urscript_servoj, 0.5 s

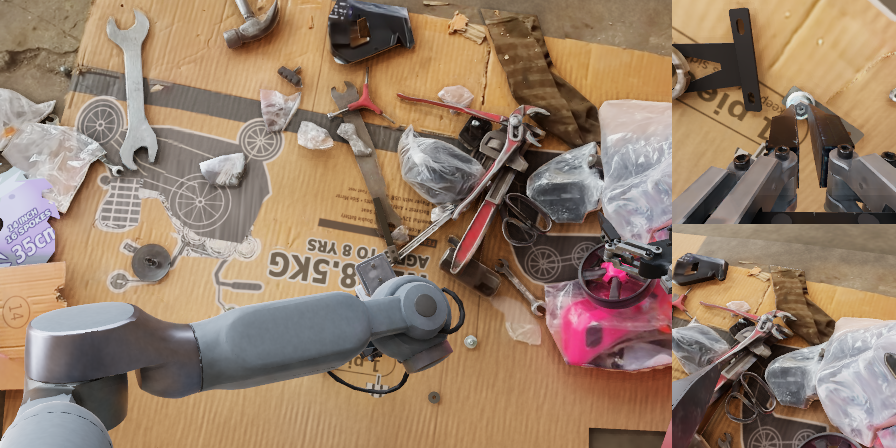R joints -95 54 38 107 28 -20 -13, 418 -322 250, 78 22 -58, 26 -96 -2, 101. L joints 36 -76 54 -78 -123 -12 -71, 248 -23 28, 0 3 -100, 50 -87 -3, 9. Camera 126 42 1218, 24 2 -97, 6 -100 0
servoj([-1.6528, 0.9486, 0.6564, 1.8678, 0.4958, -0.3446, -0.2212]) # right
rq_move(0) # right
servoj([0.6219, -1.3212, 0.9449, -1.3593, -2.1488, -0.2171, -1.2330]) # left
rq_move(233) # left

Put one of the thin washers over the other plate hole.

rq_move(172) # right
rq_move(185) # left
